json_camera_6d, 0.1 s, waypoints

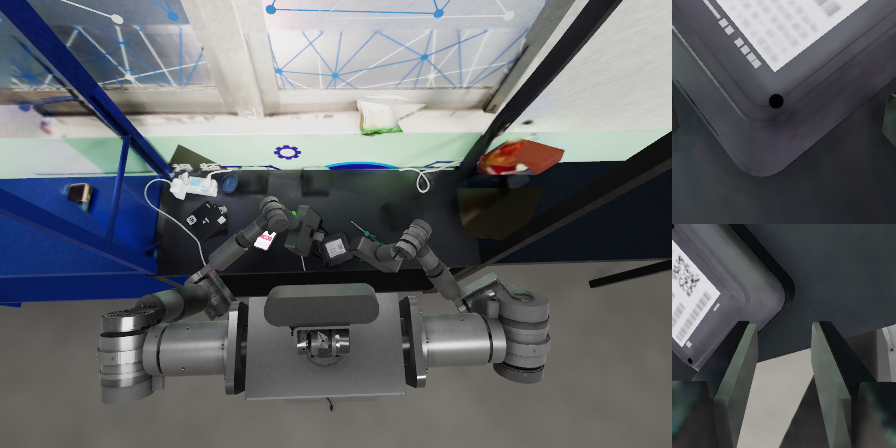R 80 116 1241, -35 15 93, 83 50 23, 21. L -54 72 1304, 48 43 77, -30 90 -31, 80. Camera 1280, 1 -33 -95
{"right": {"position": [0.080, 0.116, 1.241], "rotation": [0.429, -0.852, 0.299, 0.833, 0.502, 0.232], "gripper": 0.021}, "left": {"position": [-0.054, 0.072, 1.304], "rotation": [0.826, 0.087, -0.558, -0.304, 0.901, -0.310], "gripper": 0.080}}

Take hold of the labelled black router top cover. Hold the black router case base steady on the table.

{"right": {"position": [0.076, 0.116, 1.263], "rotation": [0.431, -0.851, 0.299, 0.833, 0.503, 0.230], "gripper": 0.019}, "left": {"position": [-0.054, 0.072, 1.304], "rotation": [0.827, 0.088, -0.555, -0.304, 0.901, -0.310], "gripper": 0.080}}
